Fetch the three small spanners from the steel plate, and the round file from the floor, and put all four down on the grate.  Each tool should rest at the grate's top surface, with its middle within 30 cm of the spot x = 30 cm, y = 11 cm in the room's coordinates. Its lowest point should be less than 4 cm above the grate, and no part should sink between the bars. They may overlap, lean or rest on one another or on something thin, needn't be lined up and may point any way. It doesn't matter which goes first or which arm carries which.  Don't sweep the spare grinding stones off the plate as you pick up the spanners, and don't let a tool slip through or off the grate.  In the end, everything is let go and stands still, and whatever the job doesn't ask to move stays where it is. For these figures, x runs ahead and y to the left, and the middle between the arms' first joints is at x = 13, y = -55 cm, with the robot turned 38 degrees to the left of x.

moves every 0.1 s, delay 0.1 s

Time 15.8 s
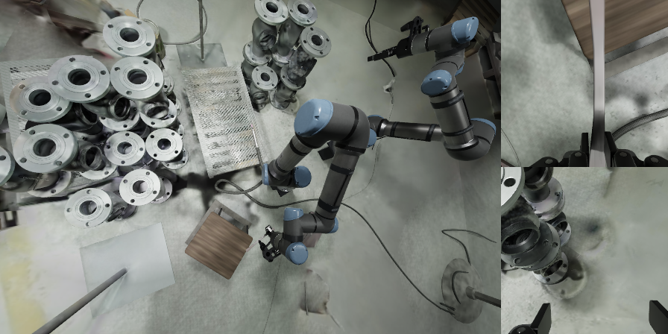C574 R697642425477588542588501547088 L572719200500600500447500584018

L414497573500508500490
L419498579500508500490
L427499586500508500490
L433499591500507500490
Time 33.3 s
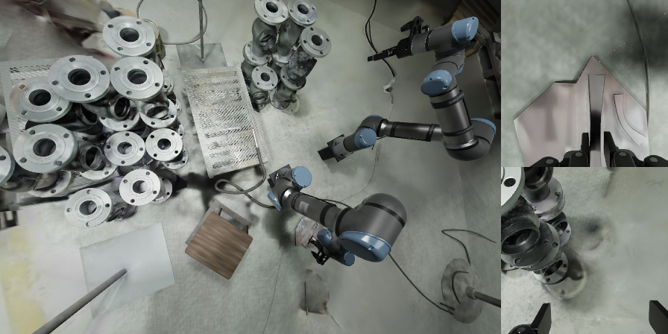C574 R697642425477588542588501547088 L664760171500600500431500572017

L412438517500505500490
L406440519500506500490
L402442520500506500490
L400446522500506500490
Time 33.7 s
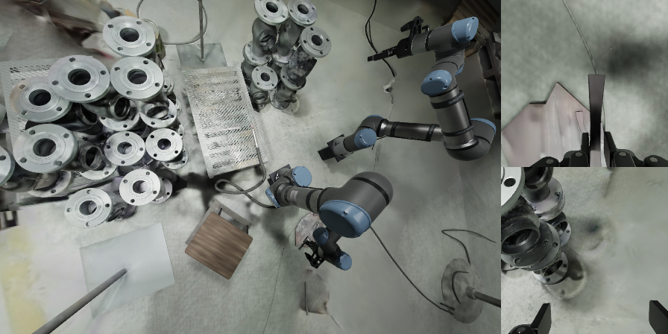C574 R697642425477588542588501547088 L644745175500600500434500575017

L398448523500506500490
L397452524500507500490
L396454526500507500490
L395459529500507500490
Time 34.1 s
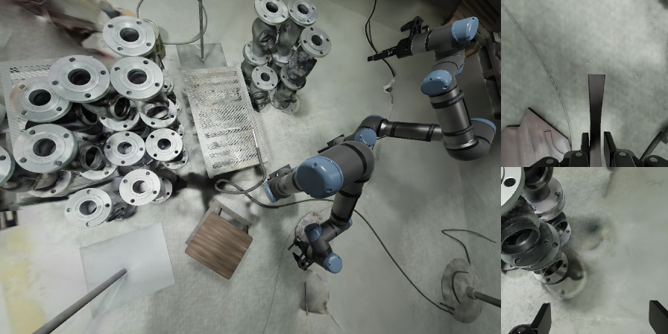C574 R697642425477588542588501547088 L619732180500600500438500578017

L394462532500507500490
L394468536500507500490
L394472541500508500490
L396479547500508500490
